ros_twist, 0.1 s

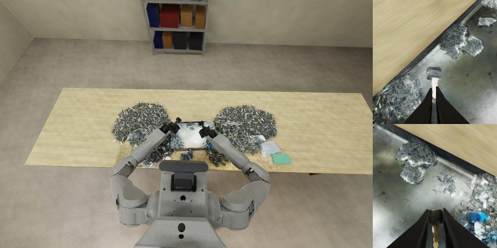R 605 -122 46, 50 33 -80, 55 -83 0, 20. L 631 88 55, 46 -42 -78, -67 -74 0, 5. Camera 43 -13 1327, 44 2 -90, 4 -100 0

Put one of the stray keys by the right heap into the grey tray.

right_twist: {linear: {x: 0.030, y: 0.006, z: -0.023}, angular: {x: 0.00, y: 0.00, z: 0.00}}
right_gripper: {position: 0.000}
left_twist: {linear: {x: -0.010, y: -0.043, z: -0.059}, angular: {x: -0.03, y: 0.11, z: -0.06}}
left_gripper: {position: 0.000}
